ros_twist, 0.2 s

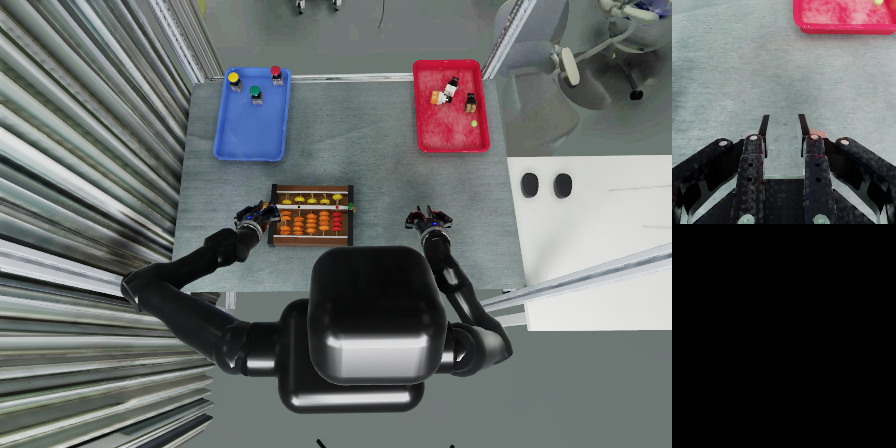R 402 -233 118, 74 1 -67, 2 -100 0, 29. L 427 256 95, 75 -12 -66, 5 99 -11, 30. Camera 8 14 1247, 30 2 -96, 1 -100 -2

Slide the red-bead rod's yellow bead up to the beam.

right_twist: {linear: {x: 0.000, y: 0.000, z: 0.000}, angular: {x: 0.00, y: 0.00, z: 0.00}}
right_gripper: {position: 0.029}
left_twist: {linear: {x: 0.025, y: -0.101, z: 0.018}, angular: {x: -0.06, y: 0.09, z: -0.12}}
left_gripper: {position: 0.029}
